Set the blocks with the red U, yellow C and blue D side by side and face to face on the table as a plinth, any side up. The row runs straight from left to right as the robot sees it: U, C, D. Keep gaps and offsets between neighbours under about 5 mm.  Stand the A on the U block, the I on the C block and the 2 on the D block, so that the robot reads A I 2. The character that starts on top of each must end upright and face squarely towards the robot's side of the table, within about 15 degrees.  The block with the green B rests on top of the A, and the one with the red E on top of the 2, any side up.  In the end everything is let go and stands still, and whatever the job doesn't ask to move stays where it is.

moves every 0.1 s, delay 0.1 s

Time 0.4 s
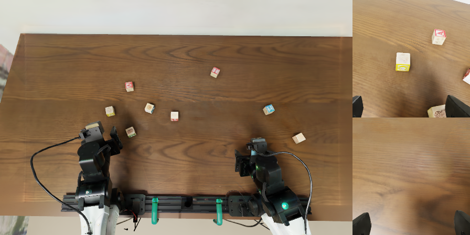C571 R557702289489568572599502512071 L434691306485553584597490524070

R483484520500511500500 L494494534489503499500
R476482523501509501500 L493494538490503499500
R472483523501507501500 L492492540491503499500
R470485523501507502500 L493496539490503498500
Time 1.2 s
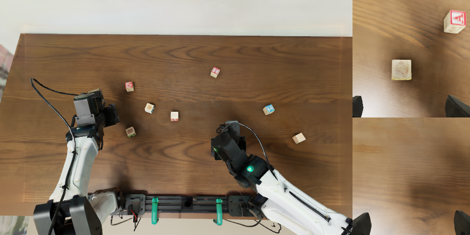C571 R537701301497577563600499505071 L430699325492583556597493524070

R463486523501503502500 L496499524490502499500
R463487523500503502500 L496499521490502498500
R461487523500503502500 L497500517488502498500
R464489521500502502500 L497499517489502498500
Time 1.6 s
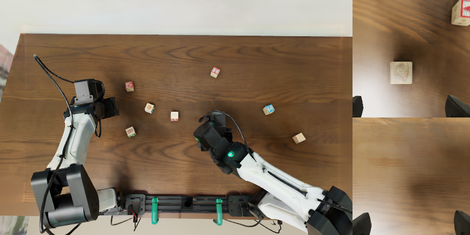C571 R527700307498580561600499504071 L430702329494591541597495525070

R463491520499502502500 L497499516489502498500
R462492521498502501500 L498500514488502498500
R462492519498501502500 L498500514490501498500
R461494519498501502500 L498501513488501498500
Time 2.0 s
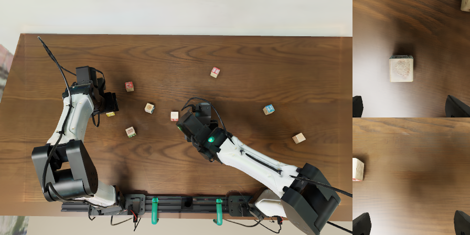C571 R515699314500582557600499502071 L429705330498598521597497525070

R459496519496501502500 L498502511484501497500
R467497515498500502500 L497501512490501498500
R472498512497500503500 L497502512489501498500
R475498511496500502500 L498501509485501498500
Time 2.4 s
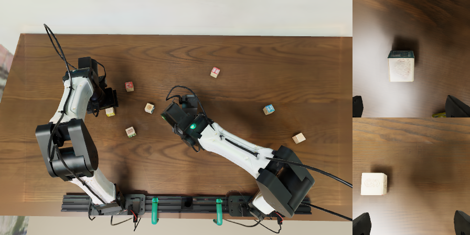C571 R507700319501585553600498500071 L430707330501600504597498525070

R474500512495501502500 L498504510482500497500
R477502511494501502500 L498508510481500497500
R481503509494501502500 L498505509489500498500
R483503509494501503500 L497503511
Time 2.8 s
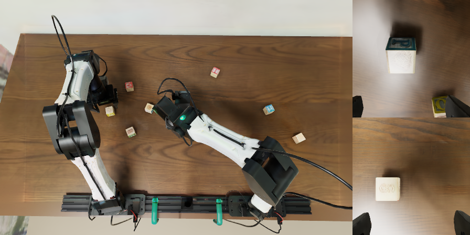C571 R500702322502589546600498500071 L430709330505597478597501525070

R486504508494501503500 L498498508
R488504507494501502500 L498497507
R493502506496501502500 L498498506
R494502507 L499498506
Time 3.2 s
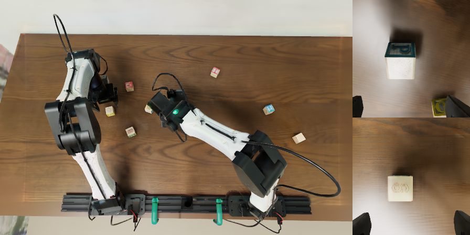C571 R497705322501592539600498500071 L429709331505597478597500525070

R495503507 L499499505
R495505508 L499501502
R496505509
R497503508
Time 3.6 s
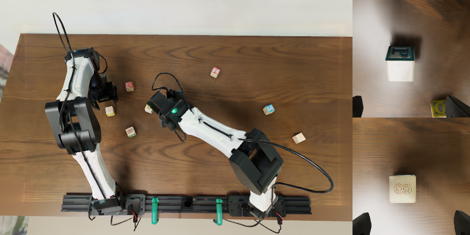C571 R496706322501592538600499500071 L429709332505598479597500525070

R498501507
R499500506
R499500506
R499500506
R499500506
R498499505
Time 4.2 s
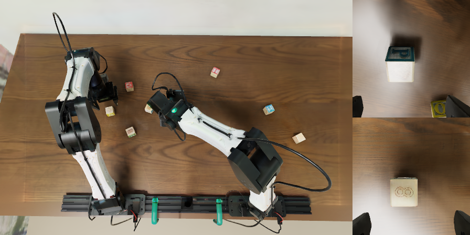C571 R496707323501592538600499500071 L429709333505598479597500525070

R498498504
R497497503
R498498502
hold
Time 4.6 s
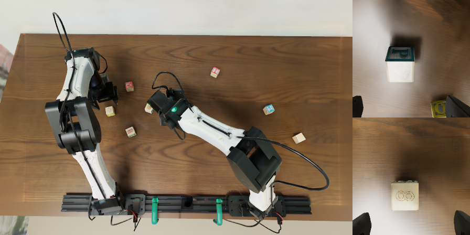C571 R495707324500592539600500499071 L429709332505598479597500525070

hold
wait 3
R498510504
R495520508
R497527508499501499500
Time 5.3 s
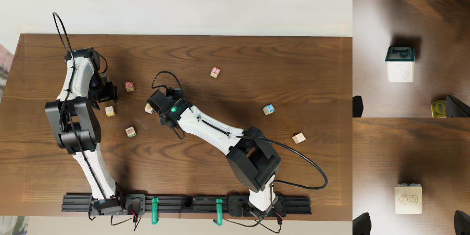C571 R494709326499592540600501499071 L429709332505598479597500525070

R499528506
R500520504
R501514502
R502508500
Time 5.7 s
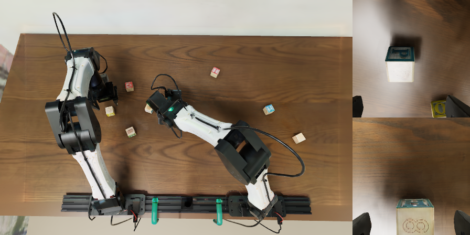C571 R493716328500592540600501498071 L429709332505598479597500525070

R503506498
R503505497
R503504497
R503504497
R503504497
R503504497499500499478
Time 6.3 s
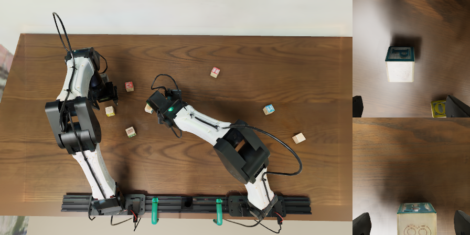C571 R493717329500592540600501498071 L429709332505598479597500525070

R503504497499500499478
R503504497499500499464
R503504497499500499473
R503504497499500499466
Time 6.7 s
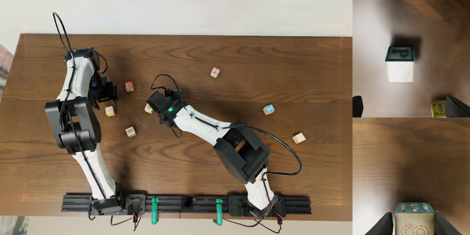C571 R493717329500592540600501498032 L429709332505598479597500525070

R503504497499500499471
R503504497499500499471
R503504497499500499471
R503504497
R498482501501500501490
R494461506504500504490
R489453513503500503490
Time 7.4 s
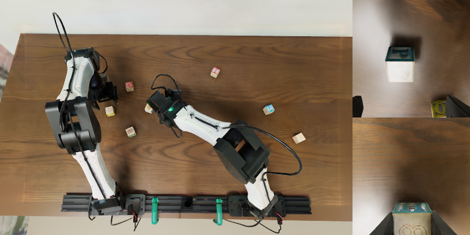C571 R493717328501592539600500498030 L429709332505598479597500525070

R484447522504499504490
R474451537506499506490
R473467542505499504490
R475484539503498502490
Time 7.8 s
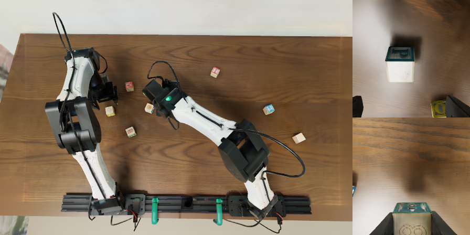C571 R490706334500592540600501497030 L429709332505598479597500525070

R476494538
R475495539501497501490
R480491529502498502490
R484495524502498502490
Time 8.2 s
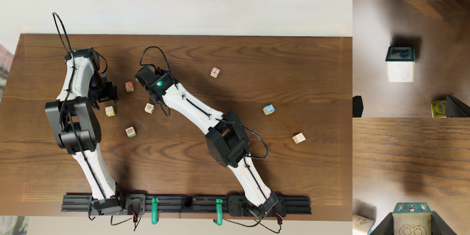C571 R484708346501592538600499498030 L429709332505598479597500525070

R485498521502498502490
R485501521502497502490
R489506516
R492504512
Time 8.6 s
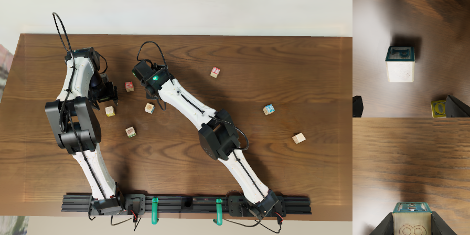C571 R481712352501593538600499499030 L429709332505598479597500525070

R492500510502498501490
R492497509503498502490
R493496508503498502490
R494494507503498502490
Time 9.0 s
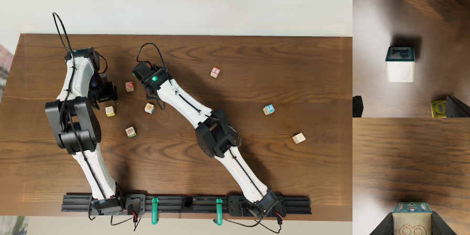C571 R480716353502593537600498500030 L429709332505598479597500525070

R495497506502498502490
R496500505
R497502504
R499505502
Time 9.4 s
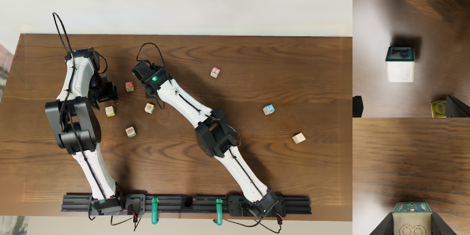C571 R479717355500592539600500501030 L429709332505598479597500525070

R499503501
R500503500
R500503499
R500503499
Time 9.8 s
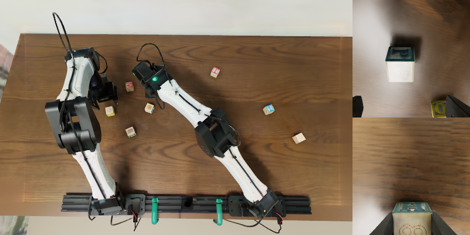C571 R478717355499592540600501501030 L429709332505598479597500525070

R500502499
R500502499
R500502499
R500502499
R500502499
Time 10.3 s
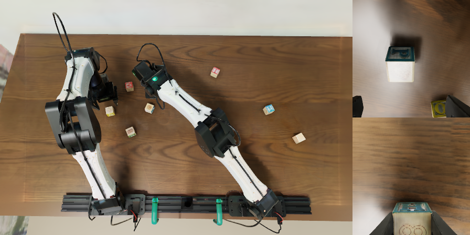C571 R478717355499592540600501501030 L429709332505598479597500525070

R500502499
R500502499
R500502499
R500502499
R500502499
R501505499499500499504 L499511498
R501509498 L497523497500501500500
R501507498499500499540 L497532493
R501506498499500499540 L498535489497501500500
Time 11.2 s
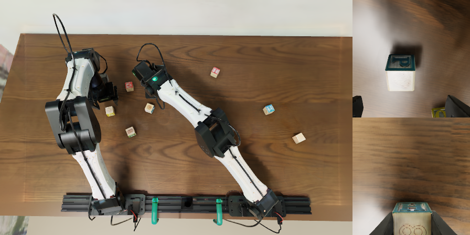C571 R478718355499592539600500502039 L429712334505598481597500525070

R500500500500500500522 L500529489497501500500
R498489503 L501523489497501500500
R496478506503501502500 L501514491497501500500
R494468508504501503500 L500509492497501500500
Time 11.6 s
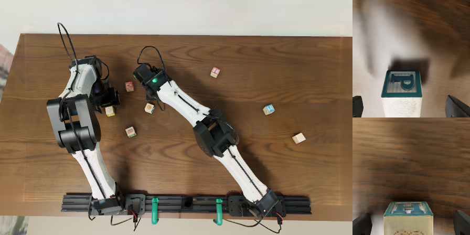C571 R479721354501593536600498502070 L428719332505598481597500525070

R493454508507492504500 L500507493
R494442508509484504500 L500507494
R506436499509478504500 L500507494
R515426495511474506500 L500507494
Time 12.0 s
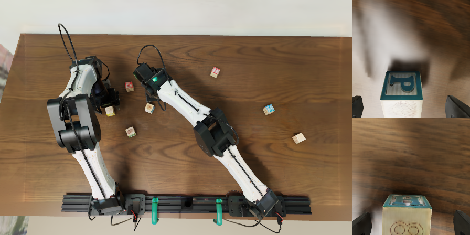C571 R480719352499594534599496513070 L428720332505598480597500525070

R512430497511481507500 L500506494498501500477
R516441494511480506500 L500503496499501500477
R520457487510478505500 L499501498500500500490
R519467485507482503500
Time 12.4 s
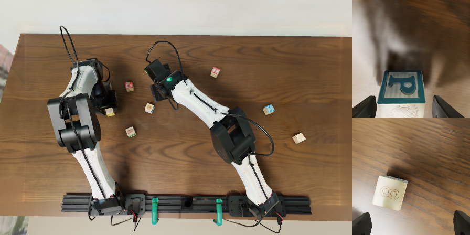C571 R486709350488592538595500531070 L429721330505597478597500524048

R520463487508480505500 L499500500500500500474
R521460487510478507500 L500499501500500500474
R517461488509481506500 L500499501500500500488
R518461488509480506500 L500499501500500500470
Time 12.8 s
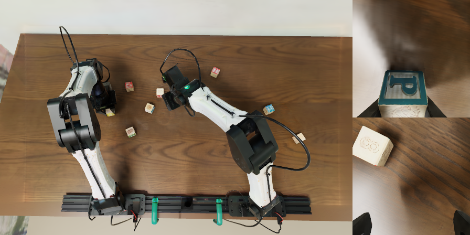C571 R498709342480591535587500550070 L428721330505597478597500524030

R519463485510477507500 L500499501500500500470
R516466487509481507500 L500499502500500500471
R515465489509481507500 L499485507503500501490
R514467488509479507500 L499471512506500502490
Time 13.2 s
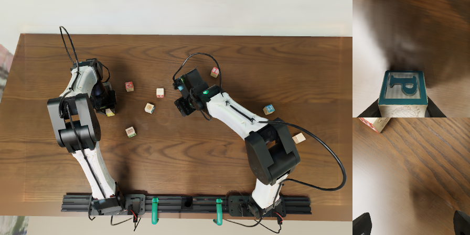C571 R506707337470590533577502564070 L428721330505597478597500524030

R516469486509480507500 L499463516508500502490
R518467487510478508500 L510458517508494501490
R519466485510476509500 L521454516508488501490
R514467487510479508500 L523457515508487501490
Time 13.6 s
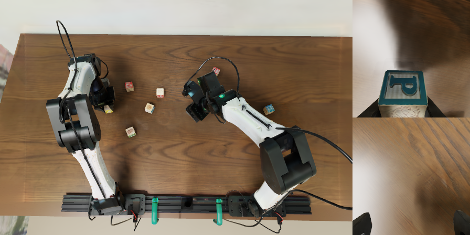C571 R515706331461588527564505577070 L429714332505598478596501528030

R509468489509479508500 L534465517507485500490
R504469490509478507500 L542473518505483499490
R505469492509478508500 L548479517503481497490
R501470496509484507500 L551483518503480497490
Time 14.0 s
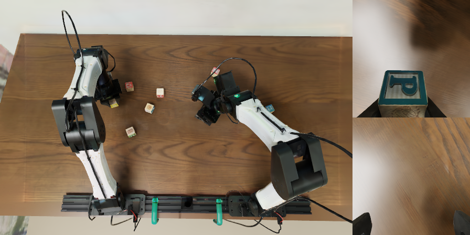C571 R520704327454587520550507586070 L437708336504598482593503537030

R496471499510489506500 L550487516502479496490
R493472501509494505500 L551491515500478496490
R494473502508496504500 L538493510499483496490
R495475502507498504500 L538494511500483497490
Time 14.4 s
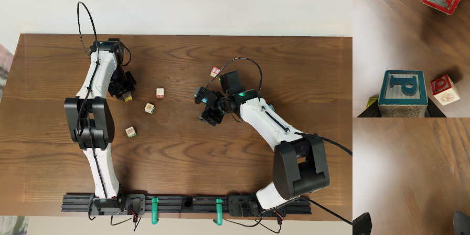C571 R521703326450585516541507591070 L451705341508599485586501552030

R495475503507499504500 L541493512500482497490
R496478503506499503500 L548492514500481497490
R497486502504499502500 L540494509500485496490
R498494502 L539495508499484496490
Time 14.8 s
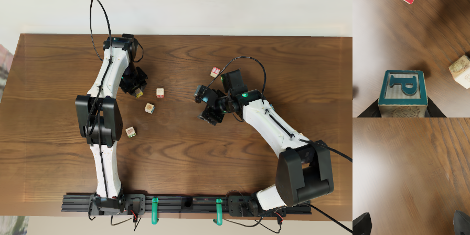C571 R520698326447583520540503592070 L461704345510599487577501563030

R498497502 L541495510499482496490
R499497502 L546495513500481497490
R499497503 L539496507499485497490
R499497503 L540496507499483497490
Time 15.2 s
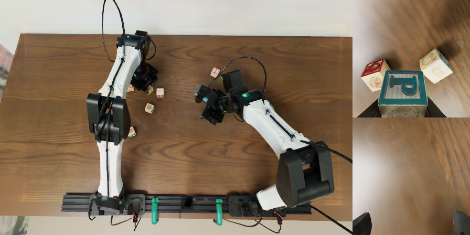C571 R520697326447582520539503592070 L472704349512599489568500573030

R499497502 L541496509499479496490
R499497503 L533497508499481497490
R499498502 L534498505498479496490
R500498502 L533499506498477496490
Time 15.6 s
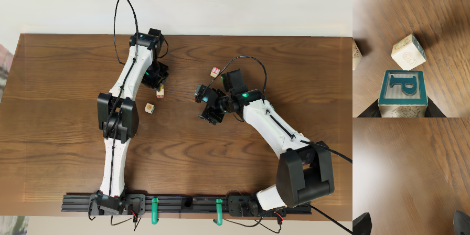C571 R520697326447582520539503592070 L482705352514599492555499583030

L530504503497473497490
L528509499496472498490
L524504498497471497490
L519499496497471496490
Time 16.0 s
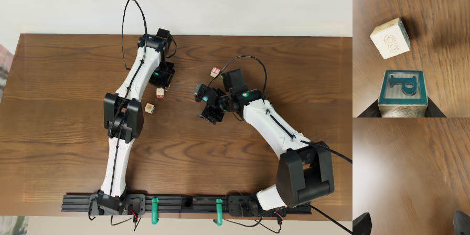C571 R520696326447582521539502592070 L489707354516599495534499594030

L515495497498471496490
L513492497499471496490
L511489497500479496490
L509488496501487497490
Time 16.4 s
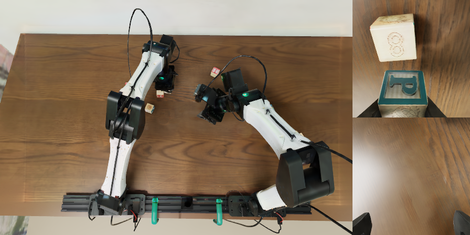C571 R520696326447582521539502592070 L491714354517599496505503600030

L509485497502494497490
L507485497502496497490
L506485498502498497490
L505487498502498497490
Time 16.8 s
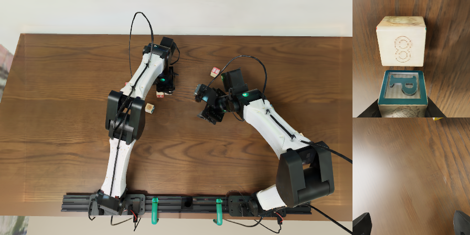C571 R520696326447582521539502592070 L491715354517599496500504600030

L503489499502498498490
L502491498501498498490
L502491499501498498490
L504490499501498498490
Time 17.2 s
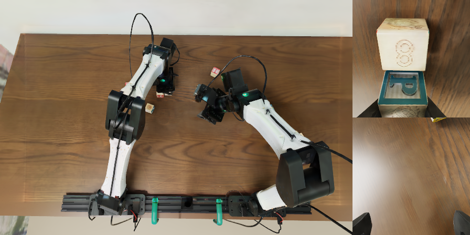C571 R520696326447582521539502592070 L490716354517599496500504600030

L504490499501498497490
L504490498501499497490
L504490498
L503489498
L503489499
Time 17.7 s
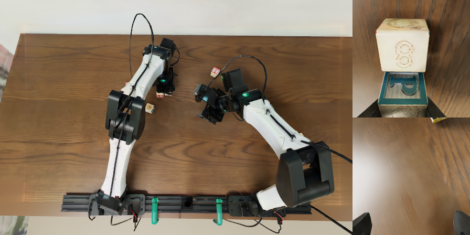C571 R520696326447582521539502592070 L490717354517599496500504600030

L503489499
L503489499
L503489500
L502492501
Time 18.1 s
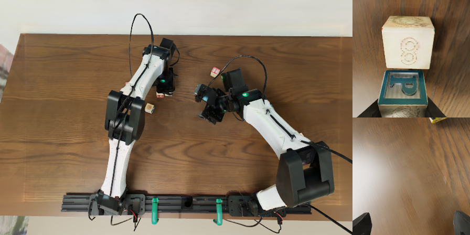C571 R520696326447582521539502592070 L491716353518598496499504600030

L501496501
hold
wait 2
L498506501
L496510502
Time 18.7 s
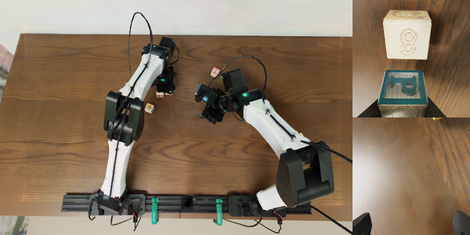C571 R520696326447582521539502592070 L491714354519598498499502600030

L495513501
L494514499
L494514499
L494515499
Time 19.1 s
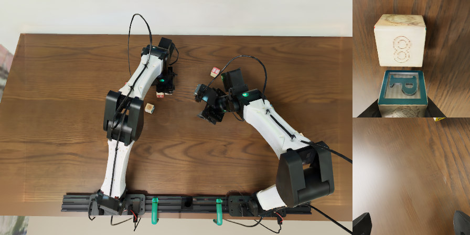C571 R520696326447582521539502592070 L491716354520598499498501600030

L495513498
L495514498
L495515498
L496514498
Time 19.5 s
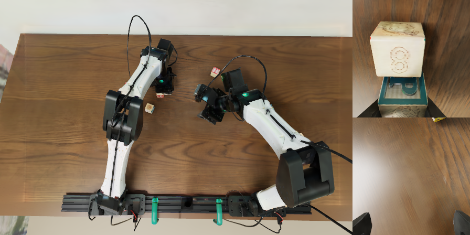C571 R520696326447582521539502592070 L490717355520598499498501600030

L496512497
L497511497
L497511497
L497511498
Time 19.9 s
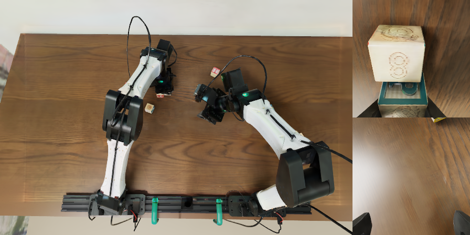C571 R520696326447582521539502592070 L490718355520598499497501600030

L497510498
L498510498
L498510498
L499509497
